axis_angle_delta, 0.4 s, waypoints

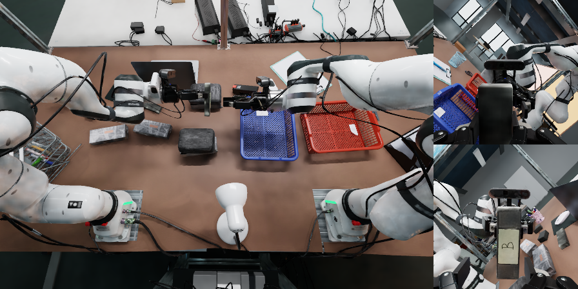R 397 16 274, 1 100 0, 69 -1 -72, 73. L 428 92 281, -5 -100 -1, -67 2 74, 42. Camera -11 34 933, 32 2 -95, 0 -100 -2

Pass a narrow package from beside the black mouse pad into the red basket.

right position: 0.7 1.5 -1.2; rotation: 0.30 -0.92 -0.25 1.1; gripper: 7.3
left position: 0.6 -1.1 0.9; rotation: -0.27 -0.73 0.62 3.4; gripper: 0.2
